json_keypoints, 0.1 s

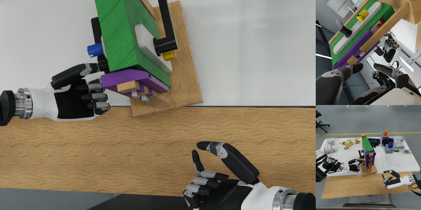R 292 -92 211, 67 73 -13, -58 40 -71, 18, tips -4 117 203, -4 155 208, -13 120 143, -34 125 144, -52 130 146. L 420 91 159, 62 -79 1, -12 -10 -99, 10, tips 10 121 203, 12 152 207, 20 119 144, 41 125 145, 59 131 146. Camera 317 -162 859, 6 22 -97, 12 -97 -21
{"right": {"points": [212.1, -179.9, 226.3, 302.9, -99.3, 224.5, 281.2, -84.2, 197.8], "thumb": [-3.5, 117.0, 202.9], "index": [-3.8, 155.3, 208.2], "middle": [-12.8, 120.2, 143.4], "ring": [-33.8, 124.5, 144.4], "little": [-51.9, 130.4, 146.2]}, "left": {"points": [346.1, 185.8, 158.1, 418.3, 89.8, 144.0, 421.8, 92.8, 173.8], "thumb": [10.1, 120.5, 203.5], "index": [12.0, 151.8, 207.4], "middle": [20.2, 119.3, 144.0], "ring": [40.6, 125.4, 144.9], "little": [58.5, 130.7, 145.6]}}

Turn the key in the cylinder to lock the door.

{"right": {"points": [212.0, -179.8, 226.4, 304.7, -100.6, 226.8, 279.3, -82.8, 195.6], "thumb": [-3.6, 117.2, 202.8]}, "left": {"points": [346.1, 185.8, 158.3, 419.1, 90.4, 149.3, 421.3, 92.4, 169.1], "thumb": [10.1, 119.9, 203.7], "index": [12.0, 152.0, 207.5], "middle": [20.2, 119.3, 143.8]}}
